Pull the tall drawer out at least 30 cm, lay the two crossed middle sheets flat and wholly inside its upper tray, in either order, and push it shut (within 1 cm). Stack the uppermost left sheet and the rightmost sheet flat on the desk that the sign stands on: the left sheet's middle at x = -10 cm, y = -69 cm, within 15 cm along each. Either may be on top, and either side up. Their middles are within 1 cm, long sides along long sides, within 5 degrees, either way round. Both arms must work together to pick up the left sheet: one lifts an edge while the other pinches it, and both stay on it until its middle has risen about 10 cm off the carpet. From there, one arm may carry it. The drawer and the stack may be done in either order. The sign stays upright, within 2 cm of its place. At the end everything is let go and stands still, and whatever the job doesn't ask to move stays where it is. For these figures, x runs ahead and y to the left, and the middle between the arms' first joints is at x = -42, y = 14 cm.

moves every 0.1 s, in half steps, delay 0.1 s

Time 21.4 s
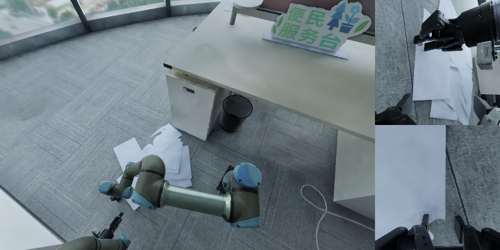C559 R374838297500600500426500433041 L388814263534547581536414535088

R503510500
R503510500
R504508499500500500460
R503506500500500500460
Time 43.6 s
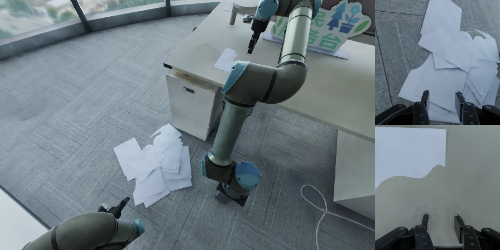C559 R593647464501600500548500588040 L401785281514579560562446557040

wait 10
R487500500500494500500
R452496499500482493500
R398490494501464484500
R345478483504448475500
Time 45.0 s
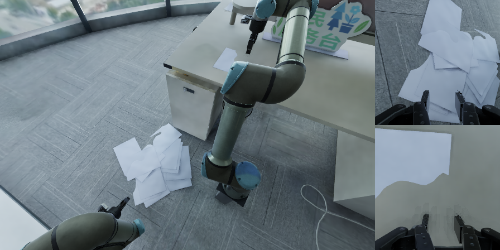C559 R586647464504600500539499592040 L401785281514579560562446557040

R306472468506432468500
R276466450508420461500
R259460428510412457500
R254454404512410456500
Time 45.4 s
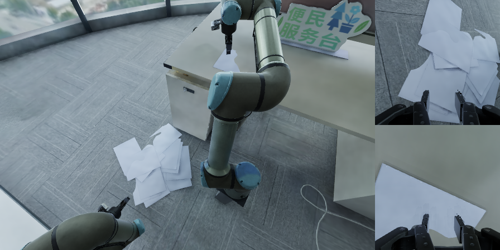C559 R548642457524596511492491599040 L401785281514579560562446557040

R261450381515410454500
R277446365518412454500
R298446354519418456500
R329448351518426461500
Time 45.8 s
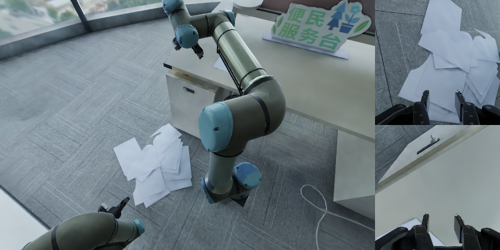C559 R507633434537585538438492578040 L401785281514579560562446557040

R361454357519436466500
R394460372517446472500
R425468399514460479500
R457478435509476488500
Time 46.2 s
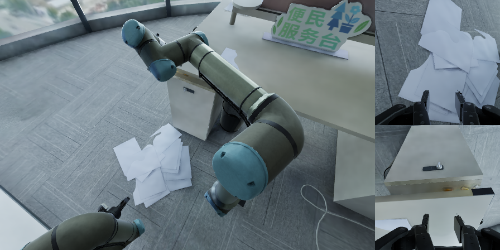C559 R485626411535573559414499551040 L401785281514579560562446557040

R483490470505490494500
R498496491
hold
hold
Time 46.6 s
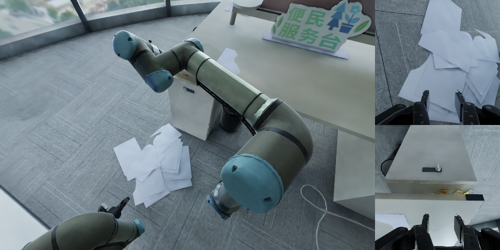C559 R483625407534571562412500548040 L401785281514579560562446557040

hold
R501508504
R499534518
R499572538
R501612554
R508638561
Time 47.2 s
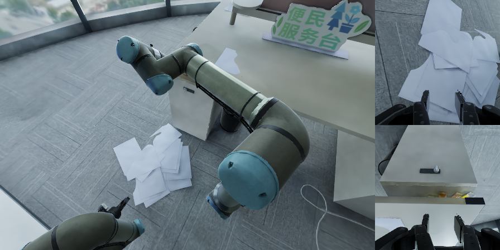C559 R483635413534570563412500547040 L401785281514579560562446557040

R518656561
R527662557
R536660548
R539646536
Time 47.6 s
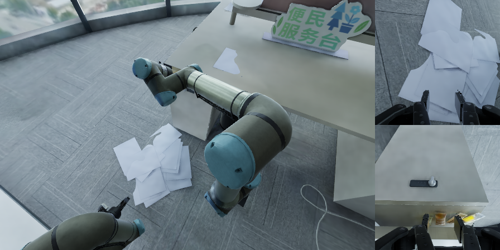C559 R487663423534570563412500547040 L401785281514579560562446557040

R540626523
R534596512
R525562506
R512528503
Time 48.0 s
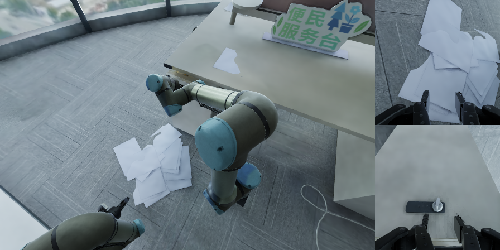C559 R493682426534570563412500547040 L401785281514579560562446557040

R504508502
hold
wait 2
R501510502
R502514503
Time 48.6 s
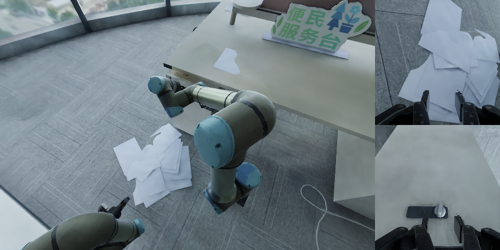C559 R493683426534570562412500547040 L401785281514579560562446557040

R502518503
R502516503
R501516502
R501514502
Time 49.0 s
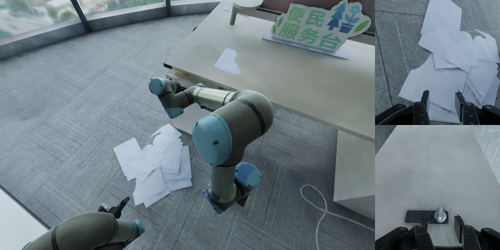C559 R494686427534570562412500547040 L401785281514579560562446557040

R501512502
R502510503
R501510502
R501508502
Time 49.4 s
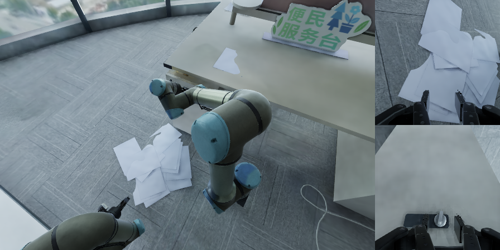C559 R494688427534570562412500547040 L401785281514579560562446557040

R501508502
R501506502
R501508502
R500508500
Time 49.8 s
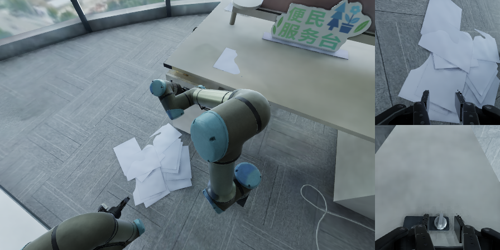C559 R494689427534570562412500547040 L401785281514579560562446557040

R501508502
R501506502
R501506502
R500506500
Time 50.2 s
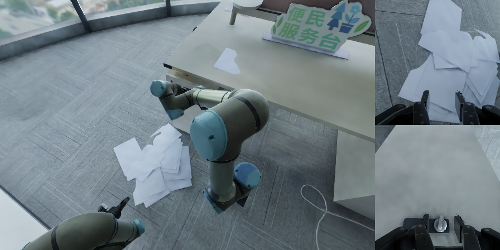C559 R494690428534570562412500547040 L401785281514579560562446557040

R500506500
R500506500
R501506502
R501506502
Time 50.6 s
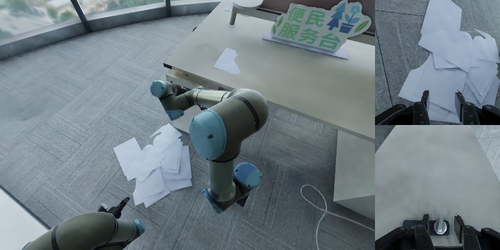C559 R494691428534570562412500547040 L401785281514579560562446557040

R501504502500500500460
R500502500500500500460
R500502500500500500463
R500502500500500500480
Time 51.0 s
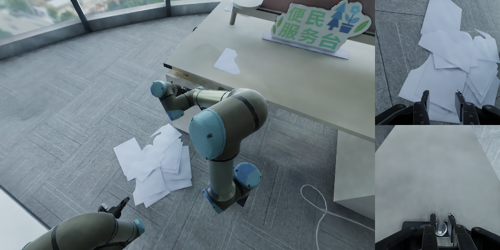C559 R495691428534570562412501548009 L401785281514579560562446557040

R497500500500500503492
R498496494500500503492
R500500500500500500492
R500500500
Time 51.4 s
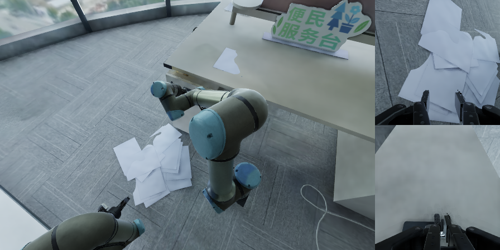C559 R494691427533571562412500547009 L401785281514579560562446557040

R504500505
hold
hold
hold
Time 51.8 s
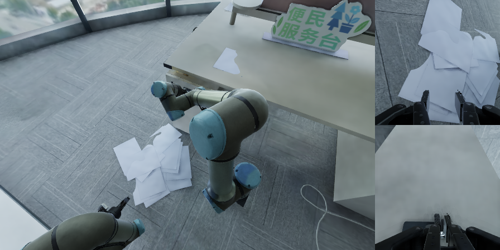C559 R495691427534571562412500547009 L401785281514579560562446557040

hold
R500500500
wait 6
R493500488
R489500478
R483500468
R483500468
R482500466
R483500468
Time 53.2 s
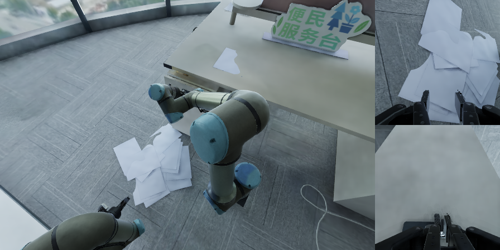C559 R492691422534570562412500548009 L401785281514579560562446557040

R483500468
R485500474
R484500472
R484500469
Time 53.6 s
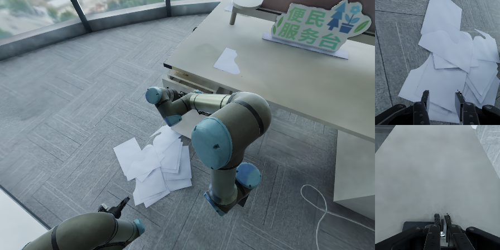C559 R489691418534570562412501548009 L401785281514579560562446557040

R482500466
R483500468
R483500468
R482500466
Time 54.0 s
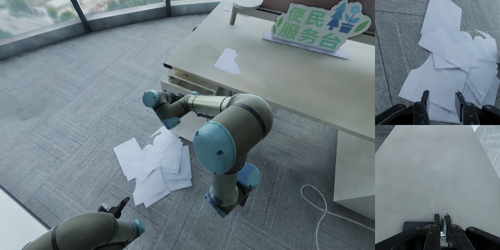C559 R486691412534570562412500548009 L401785281514579560562446557040

R483500468
R484500472
R484500472
R484500469
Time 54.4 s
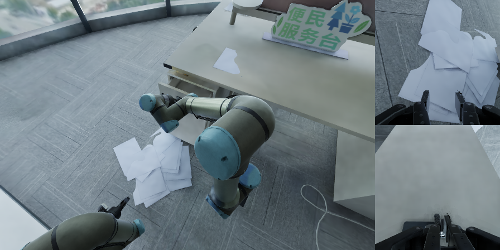C559 R484691408534570562412501548009 L401785281514579560562446557040

R483500468
R483500468
R483500468
R482500466
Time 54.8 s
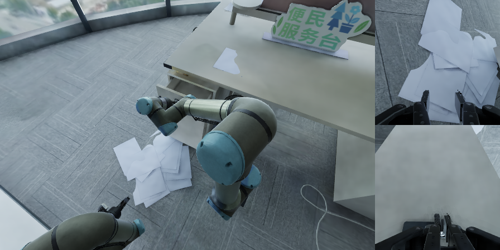C559 R481691402534570562412500548009 L401785281514579560562446557040

R483500468
R484500472
R484500472
R483500470
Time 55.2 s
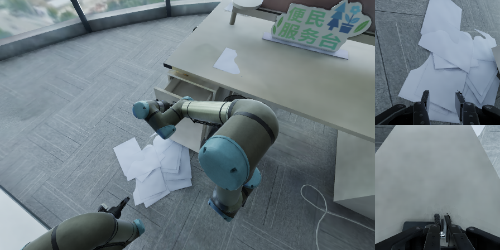C559 R478691398534570562412501548009 L401785281514579560562446557040

R483500468
R483500468
R483500468
R483500468
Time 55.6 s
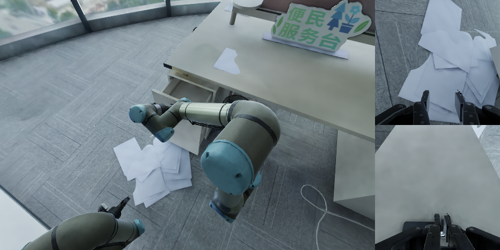C559 R476691392534570562412500548009 L401785281514579560562446557040

R483500468
R484500472
R484500472
R483500470
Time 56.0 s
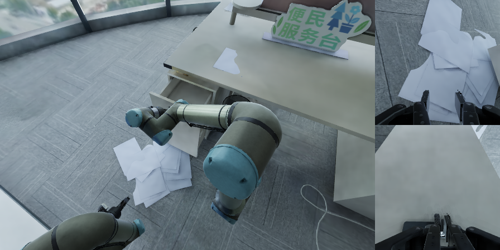C559 R473691388534570562412501548009 L401785281514579560562446557040

R482500466
R482500466
R483500468
R483500468
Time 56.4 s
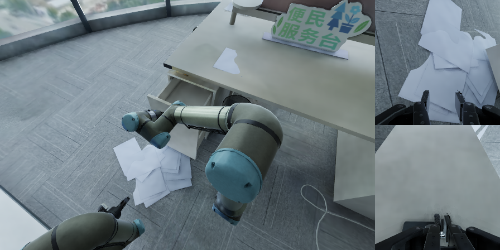C559 R470691382534570562412501548009 L401785281514579560562446557040

R483500468
R484502472
R484502472
R483500470
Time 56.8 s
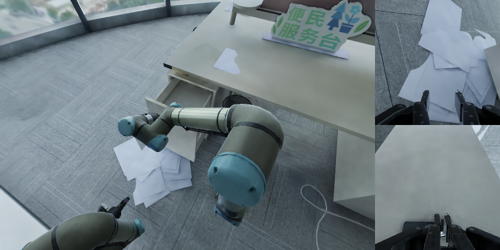C559 R468691378534570562412500548009 L401785281514579560562446557040

R482500466
R483502468
R483502468
R483502468
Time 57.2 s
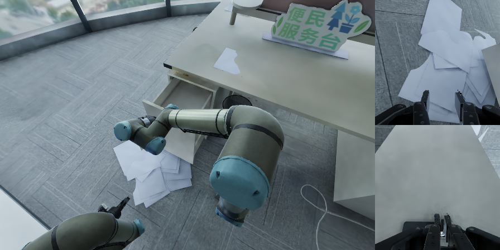C559 R465691372534570563412500548009 L401785281514579560562446557040

R483502468
R484502472
R484502472
R483502470
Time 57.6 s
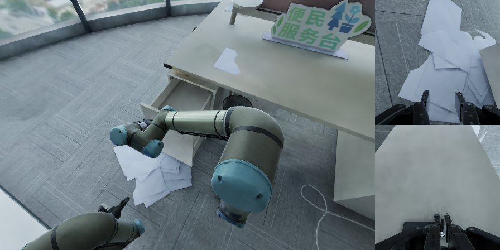C559 R462691368534570563412500548009 L401785281514579560562446557040

R483502468
R483502468
R483502468
R482502466
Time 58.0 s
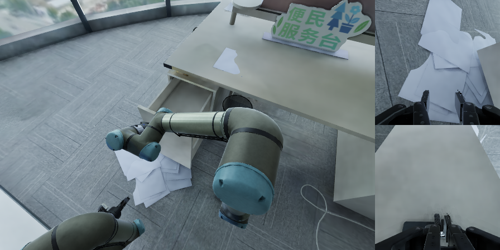C559 R459691362534570563412500548009 L401785281514579560562446557040

R482502466
R484502472
R484502472
R483502470
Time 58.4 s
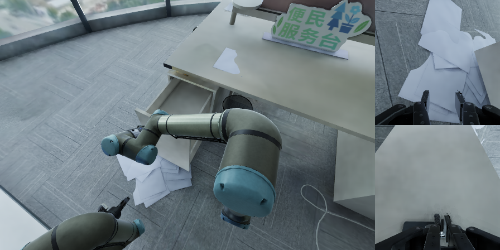C559 R457691358534570563412501548009 L401785281514579560562446557040

R482502466
R482502466
R482502466
R482502466
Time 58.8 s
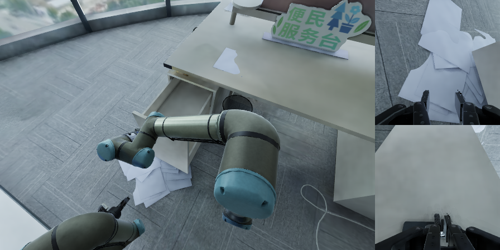C559 R454691352534570563412500548009 L401785281514579560562446557040

R482502469
R484502472
R485502474
R486502475
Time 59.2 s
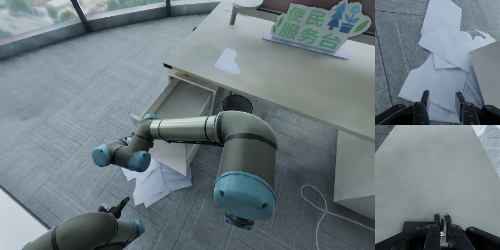C559 R451691348534570563412501547009 L401785281514579560562446557040

R486502475
R489502478
R488502481
R490502483
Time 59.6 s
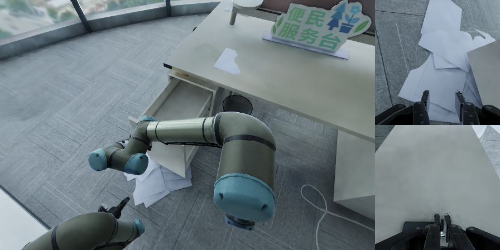C559 R450691344534570563412501547009 L401785281514579560562446557040

R490502483
R491502484
R491502484
R492502486
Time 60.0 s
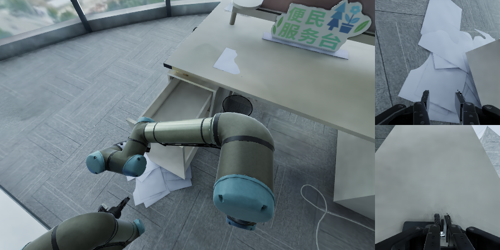C559 R448691342534570563412501547009 L401785281514579560562446557040

R493502488
R494502489
R494502489
R494502489
